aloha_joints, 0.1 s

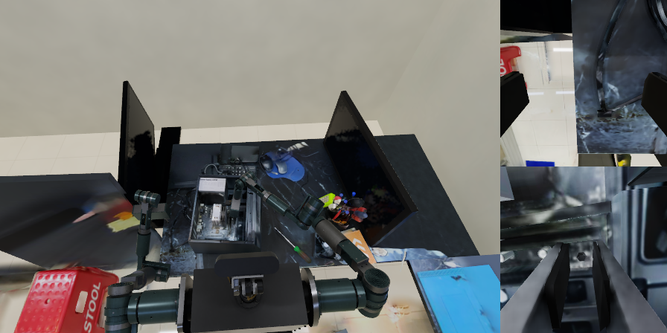R joints -27 111 33 -27 47 79 -38, 516 50 40, 2 13 -99, 98 -18 -1, 16. L joints -110 -87 102 -116 -9 133 -17, 433 425 136, 3 -1 -100, 1 -100 1, 80. Camera -122 2 1393, 56 -3 -83, -6 -100 0
[-1.923, -1.523, 1.778, -2.022, -0.159, 2.313, -0.296, 1.00, -0.465, 1.929, 0.573, -0.465, 0.819, 1.375, -0.659, 0.19]

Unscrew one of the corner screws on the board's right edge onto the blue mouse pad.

[-1.923, -1.523, 1.778, -2.022, -0.159, 2.313, -0.296, 1.00, -0.474, 1.921, 0.566, -0.482, 0.818, 1.368, -0.650, 0.18]
